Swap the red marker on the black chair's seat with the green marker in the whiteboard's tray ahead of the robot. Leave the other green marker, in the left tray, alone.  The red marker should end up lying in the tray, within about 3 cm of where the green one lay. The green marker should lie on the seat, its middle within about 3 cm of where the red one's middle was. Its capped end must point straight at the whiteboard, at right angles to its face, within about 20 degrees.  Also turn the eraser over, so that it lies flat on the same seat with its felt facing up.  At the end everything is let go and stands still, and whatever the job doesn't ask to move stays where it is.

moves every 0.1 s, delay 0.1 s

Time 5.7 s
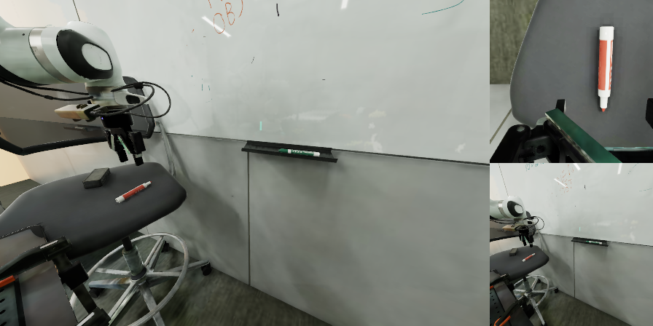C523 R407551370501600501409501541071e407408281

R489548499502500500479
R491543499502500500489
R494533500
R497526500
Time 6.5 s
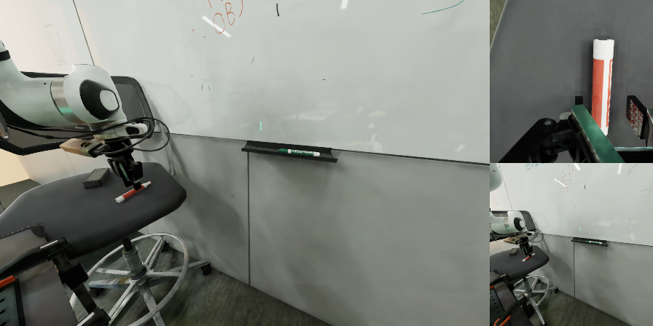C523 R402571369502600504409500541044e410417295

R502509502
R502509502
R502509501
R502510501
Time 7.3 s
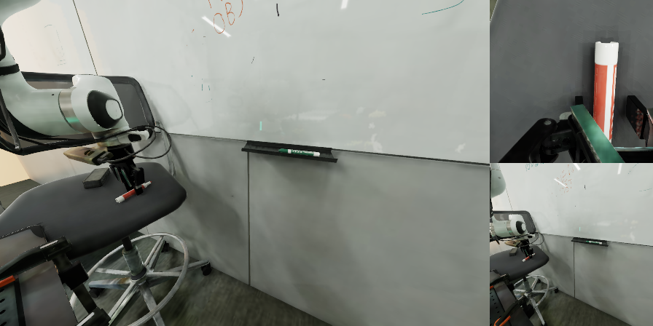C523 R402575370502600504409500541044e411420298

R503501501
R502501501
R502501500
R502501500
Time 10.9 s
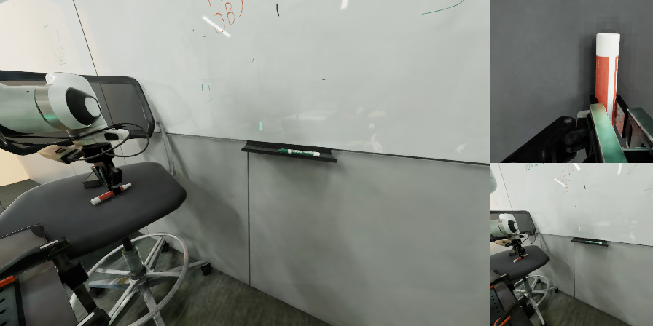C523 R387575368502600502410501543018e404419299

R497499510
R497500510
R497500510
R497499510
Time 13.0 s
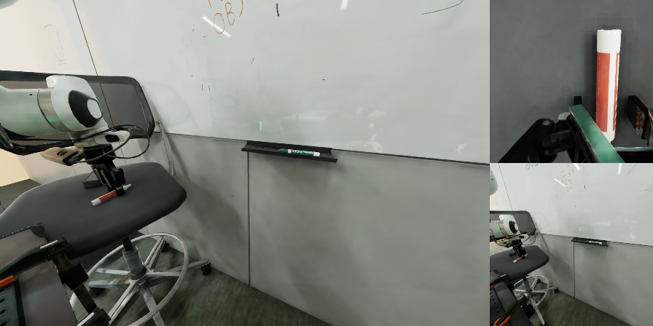C523 R387576369503600503410501543046e403420300

R496498505
R496498505
R497498504
R498498503
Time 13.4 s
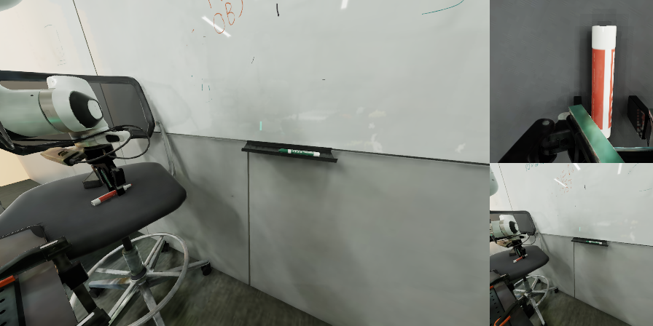C523 R386576370502600504410500543047e403420300

hold
R501498499
R501485498
R501472498
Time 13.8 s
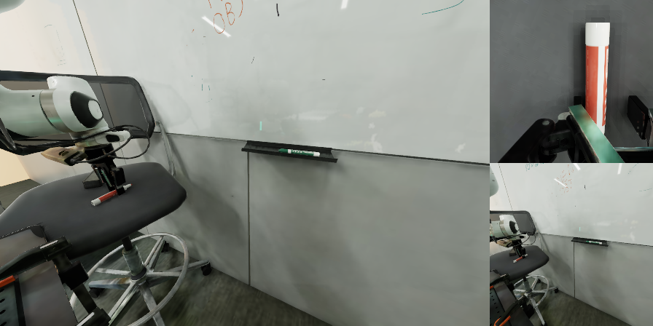C523 R385576371502600504410500543047e404420300

R498465499501496499500
R498459499502491498500
R494462498504486497500
R491467496505482497500
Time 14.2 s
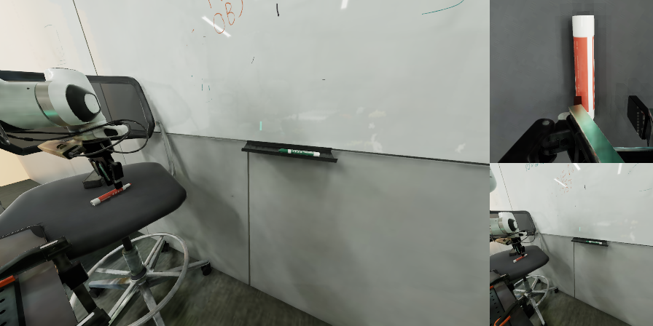C523 R382570374500600507408497540047e404418298

R489474494506479497500
R487479495508476497500
R486481497509475498500
R485482498509474498500
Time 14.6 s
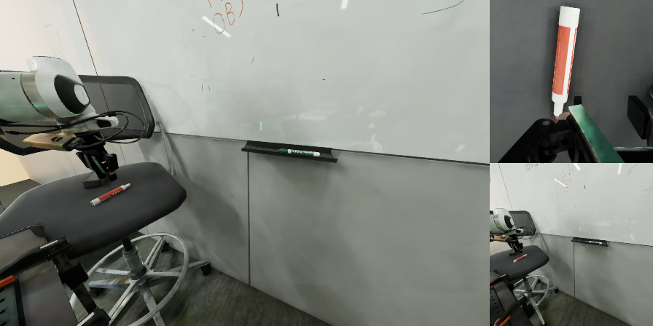C523 R377565376498599513403495522047e403416295

R484482499510474498540
R484481500510474497540
R485482500510474497539
R484482500510474497530
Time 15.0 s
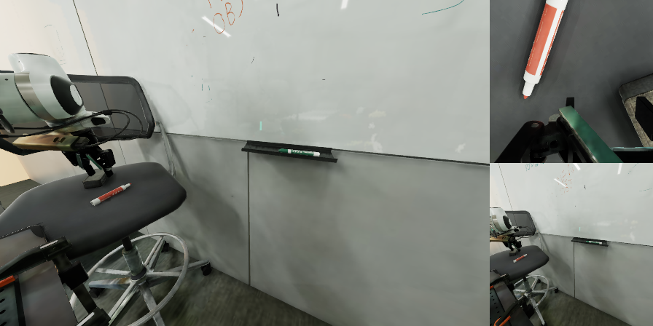C523 R370562378493597522400494497064e403416294

R484482500510475497520
R486484499509477497511
R489486498508481497500
R494488496505486497500
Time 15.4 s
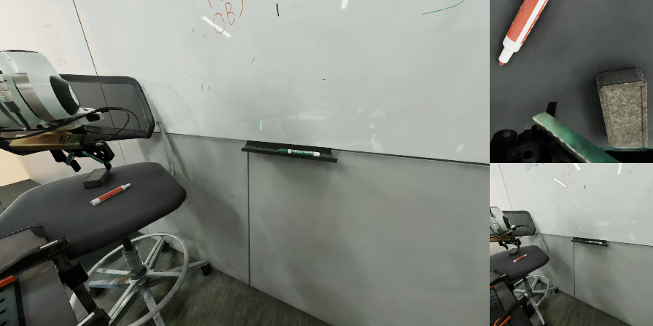C523 R364559380488595528403495475089e402416294

R496490496504488497500
R497490496504489497500
R496490497505488498500
R496490498505488498500
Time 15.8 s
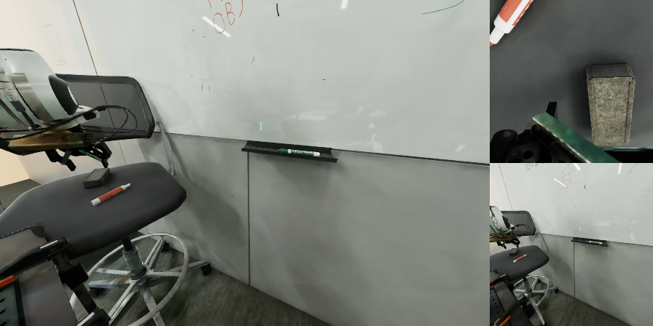C523 R361558380485594530406497465089e402416294

R496491498505488498500
R498493497504491498500
R501494496503493498500
R503495496502495498500
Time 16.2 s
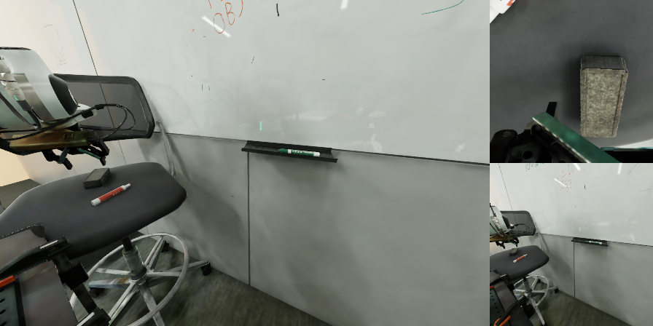C523 R359556381483593533409498458089e402416294

R504496496501496498500
R504496495501497498500
R505496495501497498500
R505496496
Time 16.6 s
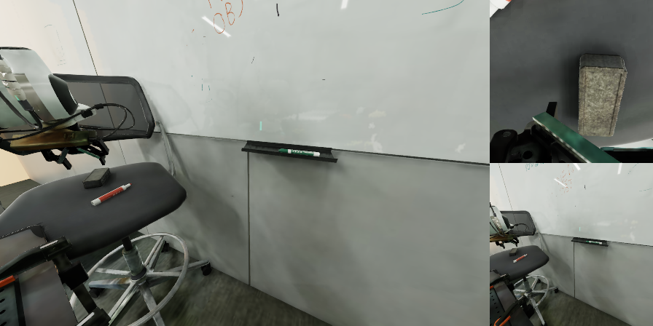C523 R358556381482593533410499456089e402416294

R505496496
R504495497
R503495498
R502496499
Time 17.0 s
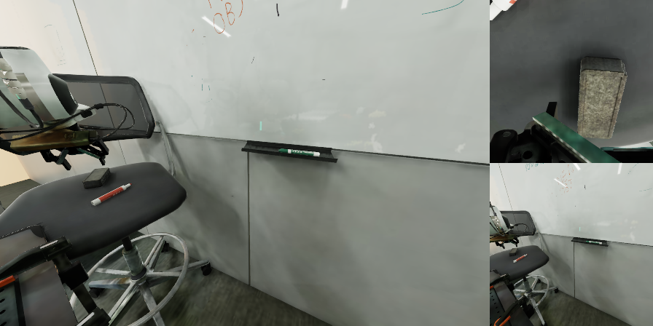C523 R359556380482593533411500454089e402415294

R502498500
hold
hold
hold
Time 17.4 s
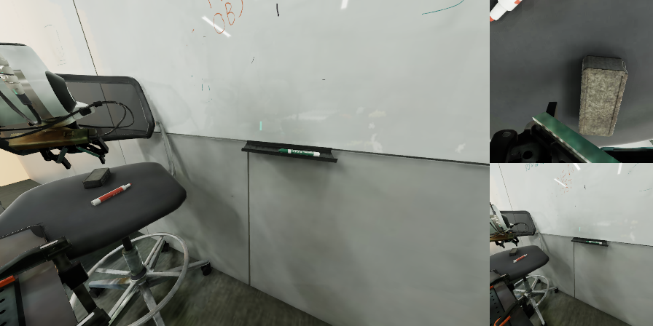C523 R360555380483593533411500454089e402414293

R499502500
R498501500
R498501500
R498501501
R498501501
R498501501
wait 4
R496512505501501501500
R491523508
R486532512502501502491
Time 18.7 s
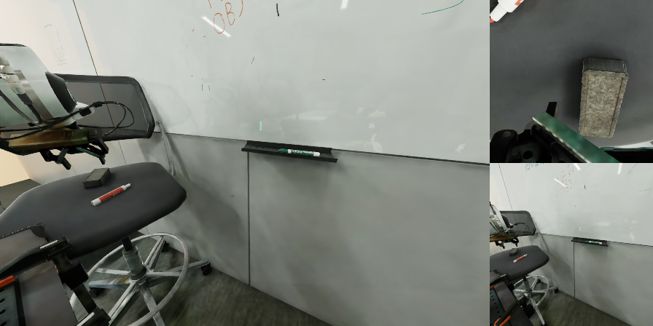C523 R360556380484593534411501454089e401415293

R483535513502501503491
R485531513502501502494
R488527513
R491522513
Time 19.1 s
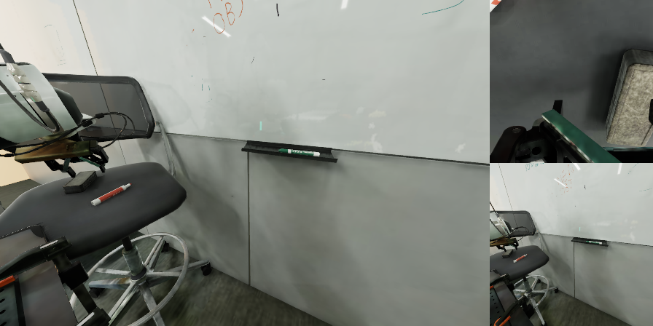C523 R356564382483592535411501455080e392420300

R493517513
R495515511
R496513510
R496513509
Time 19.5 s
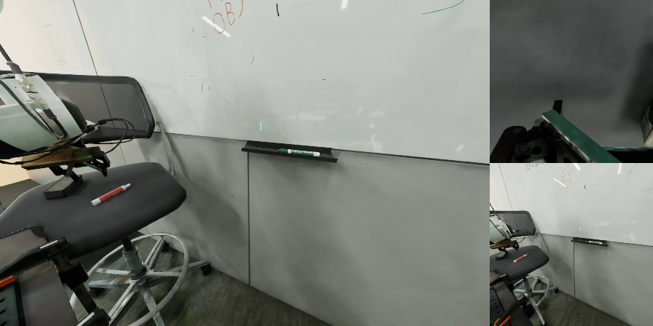C523 R355569384484592535411502454080e388424303

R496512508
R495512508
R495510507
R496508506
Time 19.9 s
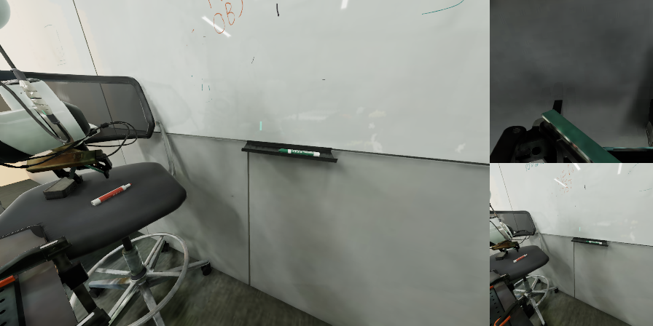C523 R355571385484592536411502454080e387426305

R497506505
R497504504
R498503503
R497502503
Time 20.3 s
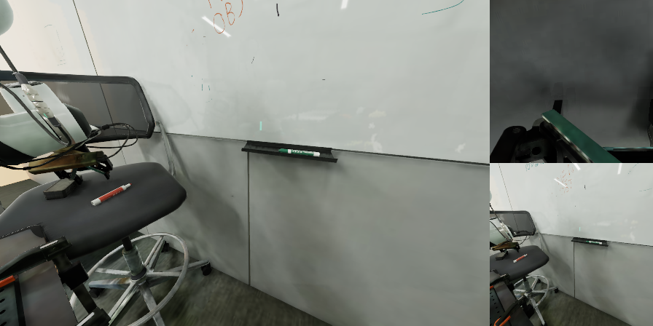C523 R354573386483592536411502454080e386427306

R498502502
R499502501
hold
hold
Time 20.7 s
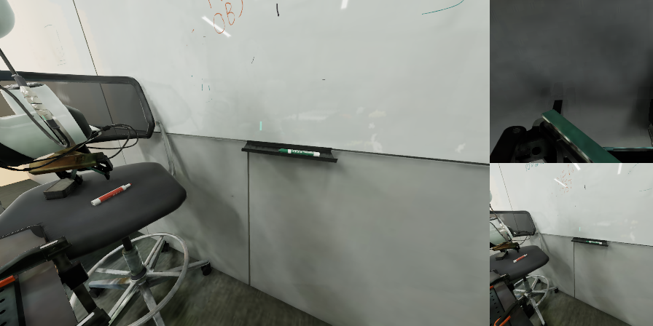C523 R354573386483592536411501455080e386428307

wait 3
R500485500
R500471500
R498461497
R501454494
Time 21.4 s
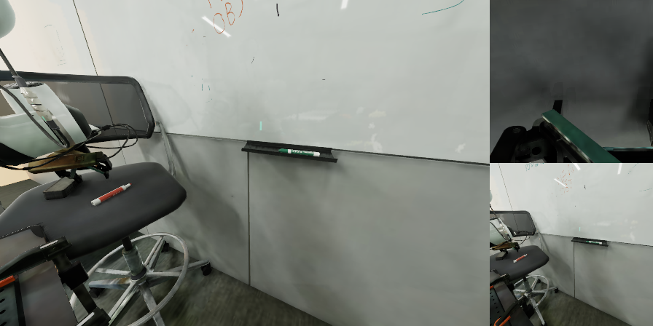C523 R352571387481591537410499456080e387427306

R497460482
R493469470499499497500
R486481459499498497500
R480489453498499497500
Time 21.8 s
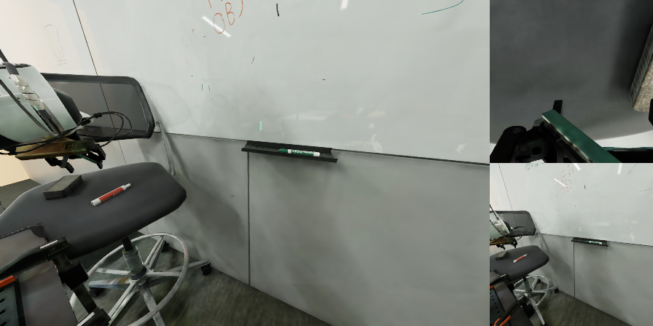C523 R349561387480590538410499456080e390421301

R477493453499499497500
R475494455
R482503463
R489512471
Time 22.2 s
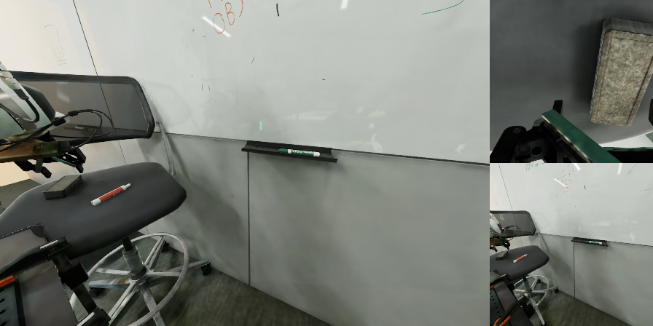C523 R340561376482591537411501455080e380418294

R498512481
R503518489
R505521494
R506521496
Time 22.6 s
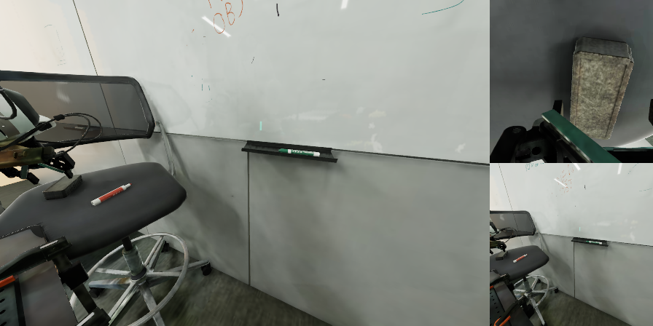C523 R337564371482591537411501455080e372419292

R504520497
R502515498
R501512499
R501510500
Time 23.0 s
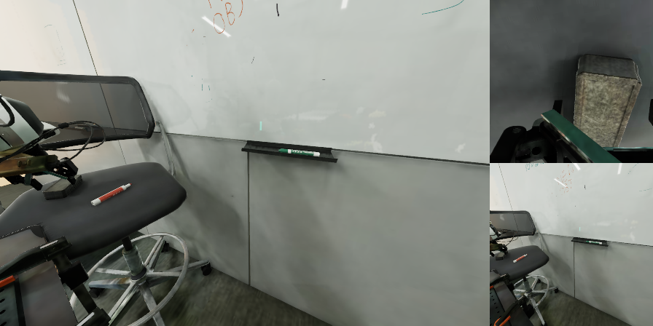C523 R338569370482591537410500456080e368422294

R501511500
R501512500
R501513500
R501511500
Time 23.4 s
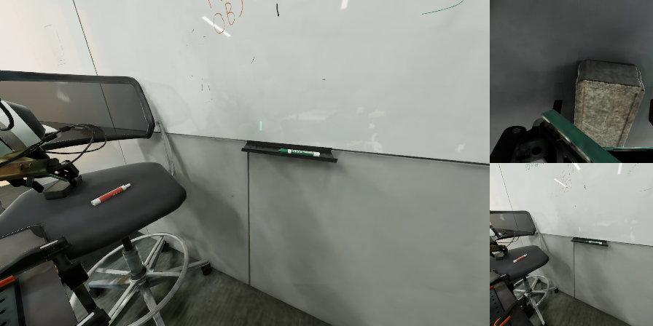C523 R338571370482591537410500456080e366424295

R501508500
R501505500
R502502500
R502502499
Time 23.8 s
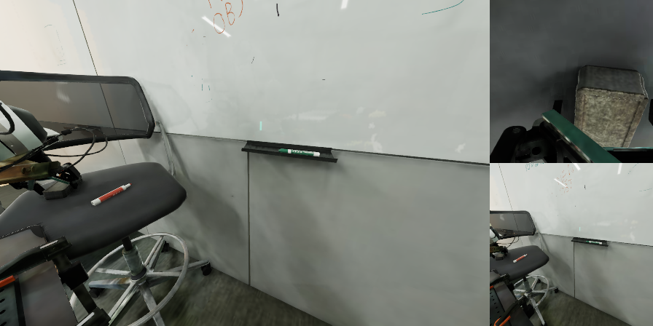C523 R338573370482591537410500456080e365426296

R502501499
R501501499
hold
hold
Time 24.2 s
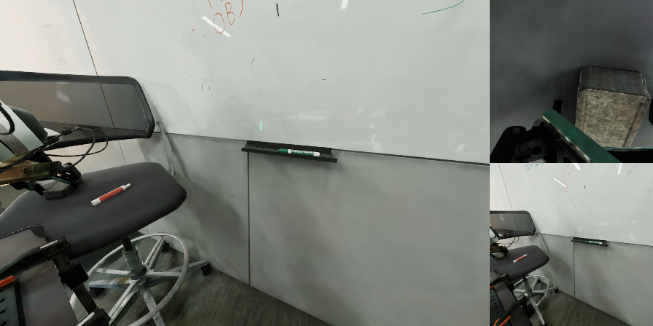C523 R338573370483591537410501456080e365426296

hold
hold
R500500499499501501460
R500500499499501501460
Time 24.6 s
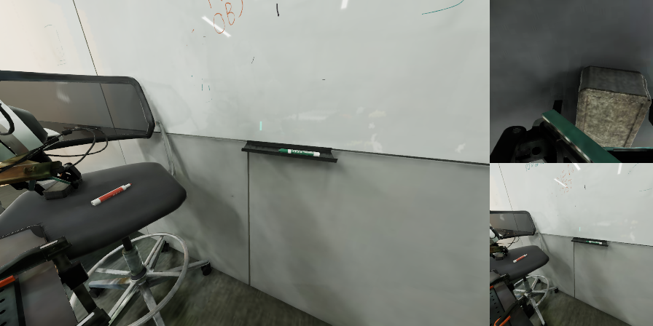C523 R339573370483591537411501455078e365426296

R500500499499501501460
R500500499499501501460
R501500499499501500460
R501499499500501500460
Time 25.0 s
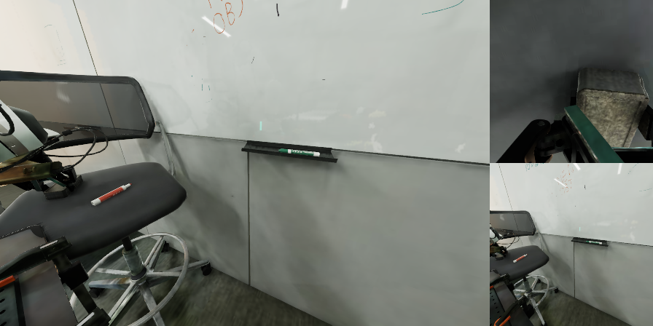C523 R339573370482591537410501455052e365426296

R500499500500500500460
R500499500500500500460
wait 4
R502489500497503499490
R504480500494506498490
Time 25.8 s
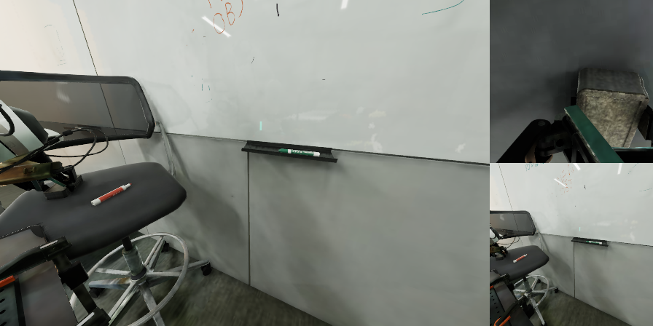C523 R339573370482591536410500456052e367425296

R507477501489509497490
R508476503490508497490
R512475505488511496490
R514478505485513495490
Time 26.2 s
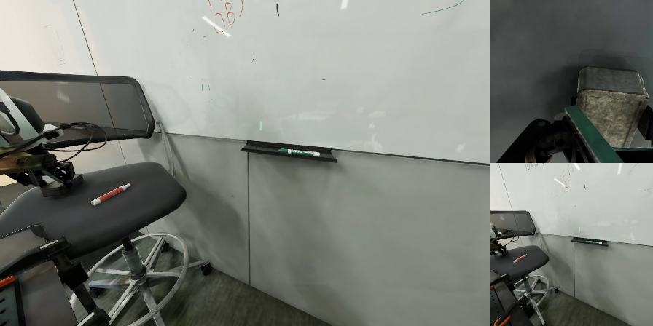C523 R339569370486595529407498464052e378421297

R513481502482514494490
R510483501480515495490
R508484500478515497490
R507486500478515498490
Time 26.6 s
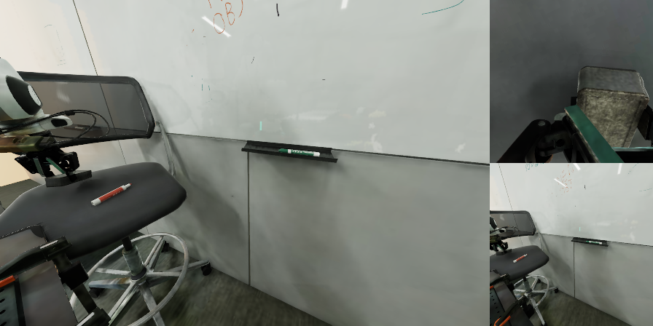C523 R344563371495599513402498480052e390417296

R507487501478516499490
R507488503478516501490
R506490503477516502490
R505493504477516504490
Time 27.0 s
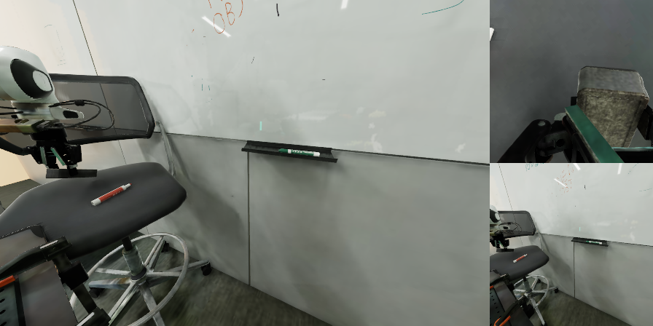C523 R348558371497600493400497498052e394417296

R504495505476516505490
R502497506476516507490
R501497507477516508490
R501498508477516509490
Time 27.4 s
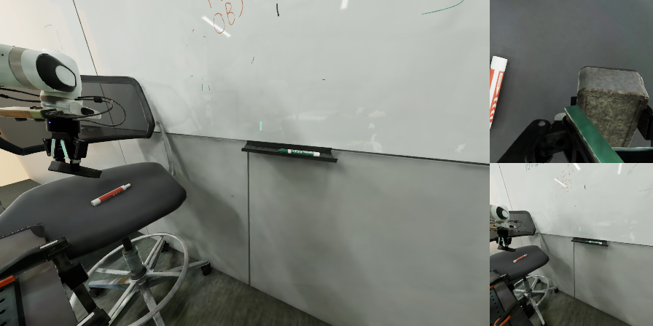C523 R352553371491596472401495517052e397420300

R501498507477516510490
R501499507477517510490
R501499508478517511490
R502500508478518512490
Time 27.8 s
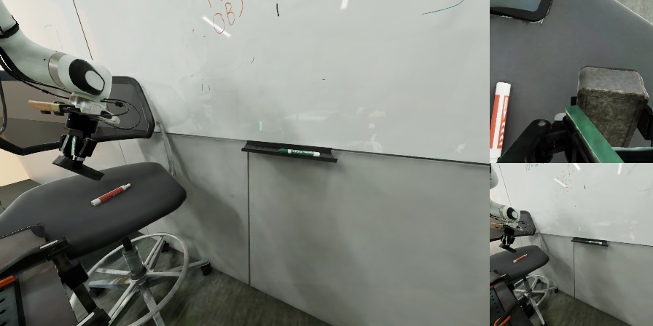C523 R354551371477586455406492533052e402426306

R502501509478518512490
R503502509479518513490
R503502509479518513490
R503503509480518514490
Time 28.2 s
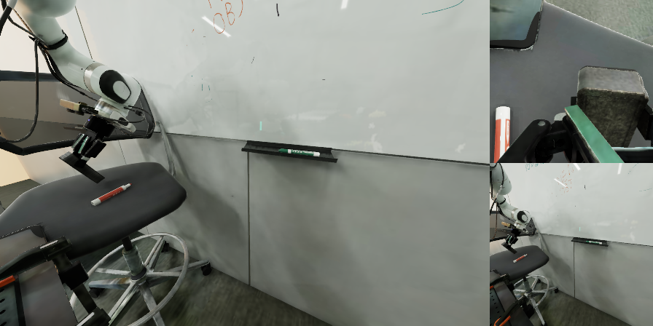C523 R357549372458573445414489550052e408434312

R503504508480518515490
R503505508481517515490
R503506508482516515490
R501509508485513512490
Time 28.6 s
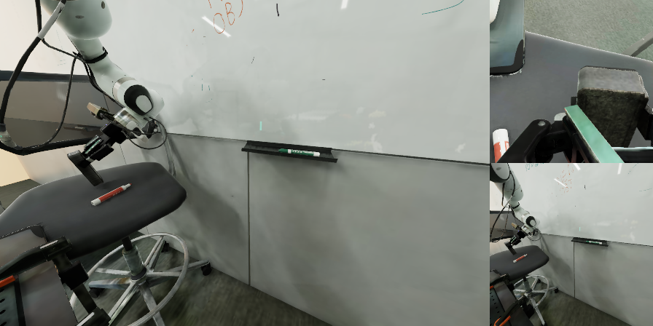C523 R360549374439555443426486566052e416442316

R499510507487510510490
R496509505490507506490
R494509504493504504490
R493510503495502502490
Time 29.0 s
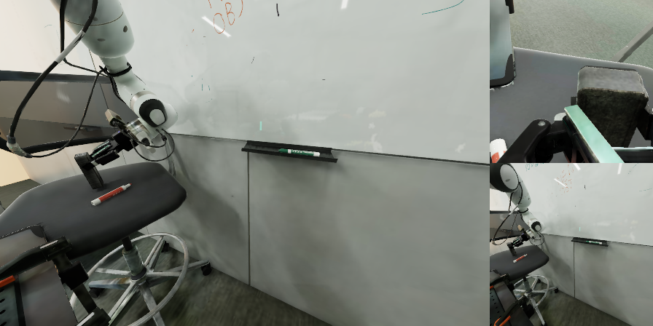C523 R362551375428543445434486574052e421448318

R494510503496501501490
R495508502496501500490
R496507502496501500490
R496505501496501500490
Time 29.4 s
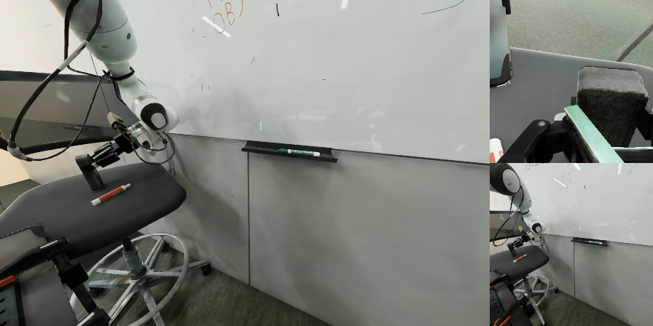C523 R361553375428542445435485575052e422451319

R496505501496501500490
R496504501496501500490
R496504501496501500490
R496504501497501500490
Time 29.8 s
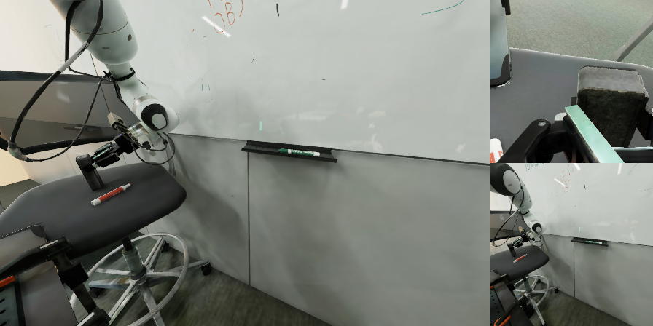C523 R361553375427541445435486575051e422451319

R497504501
R497503500
R499502500
hold
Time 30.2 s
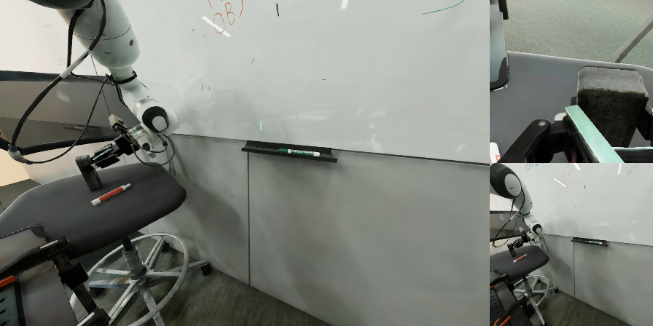C523 R360553375426539445436488576051e422453320

hold
R501502500
R502502500
R502502500
R502502500
R502502499
R502501499
R501501499
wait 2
R501501500501500499539
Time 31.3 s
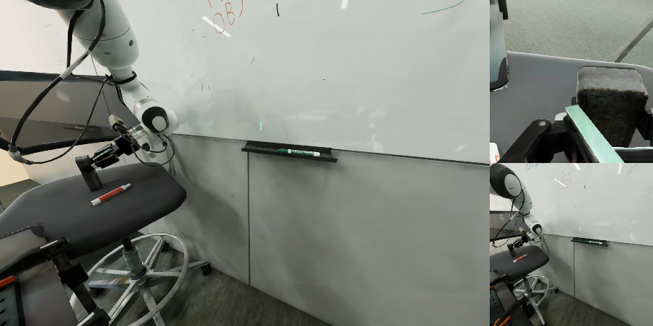C523 R360554375427539445436488576051e421453320

R501501500501500499539
R501501500501500499539
R499499499501499500530
R498497499501499500521
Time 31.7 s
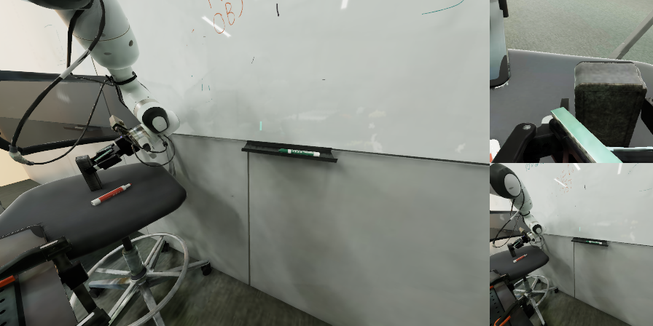C523 R360555376427540445436489576074e421453320

R499497499501499501511
R499497499
R500497499
R500497499
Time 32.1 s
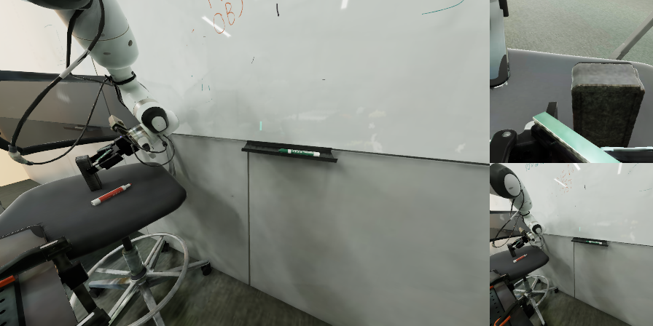C523 R360554376427540445436488576090e421453320

R500498499
hold
hold
R501500498
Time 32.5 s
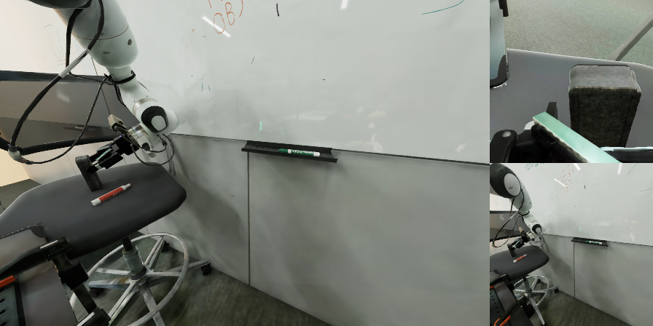C523 R360554376427541445436487575090e421452320

hold
R501500499505502494500
R501501500510503487500
R501500499515503482500
R501496497517502478500
R501495494518502477500
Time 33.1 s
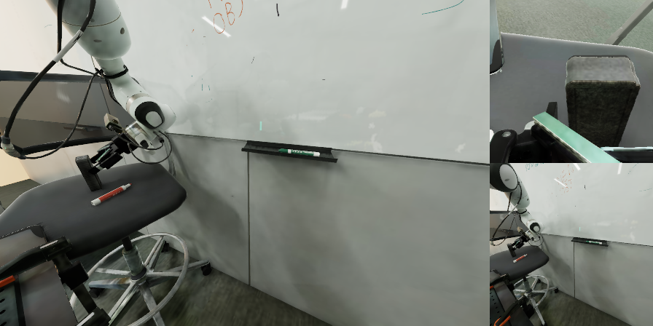C523 R360556377430552451437487576090e419446317

R501495493518503476500
R502497492518504475500
R504498492517505475500
R505499493517505475500
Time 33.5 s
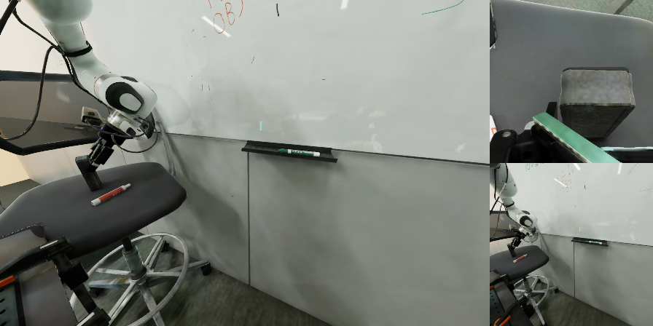C523 R359555378443574465435485575090e413431309

R506498494517505476500
R506498496518505476500
R505497497518506476500
R504497497518506477500
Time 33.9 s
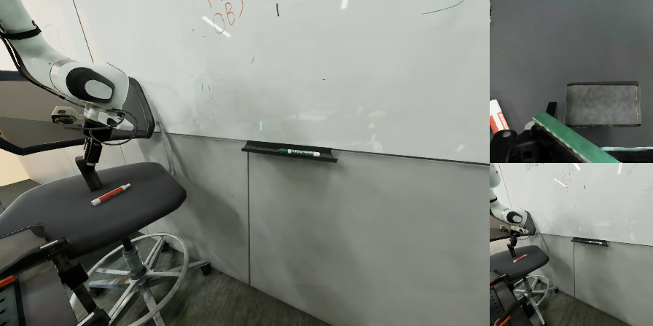C523 R360556377461590482434487574090e405420300

R503496498518506478500
R503495498518506478500
R502495499518506478500
R501495500518507479500
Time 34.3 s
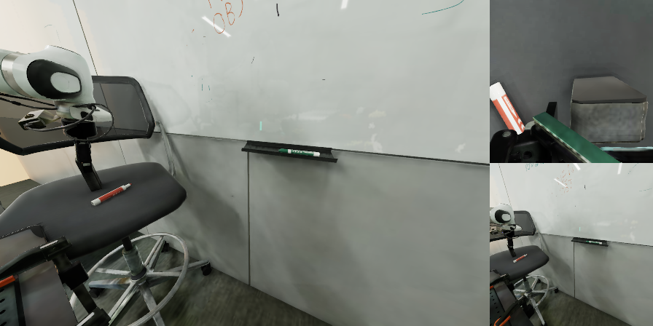C523 R362556377484599501434488574090e397414293

R500495501519507480500
R500496502519507481500
R500496502519506481500
R499496503519506481500
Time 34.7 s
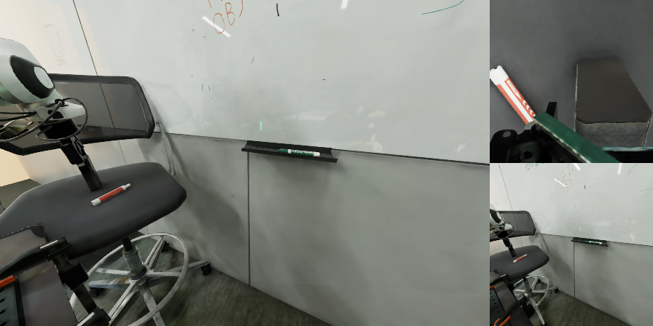C523 R363556377507598520434490574090e389412288

R499495505519506481500
R499495507520507480500
R502496510520507479500
R502496513520507478500
